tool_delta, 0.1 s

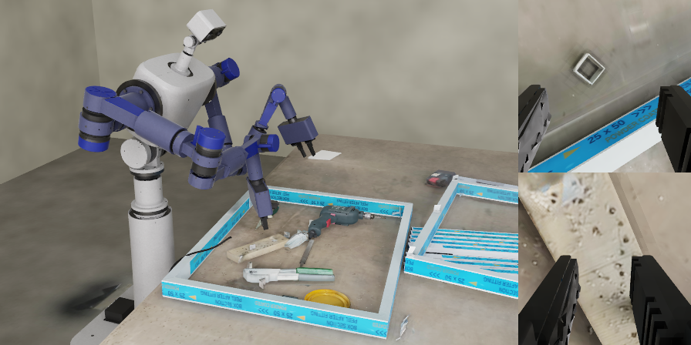R 18 776 1633, 17 99 4, 20 0 -98, 19. L 199 693 2123, 43 90 -1, 69 -34 -63, 40. Base. Camera 871, 0 34 94, 100 0 0

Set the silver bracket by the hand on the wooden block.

R535476524496500525499 L500500500500500500499
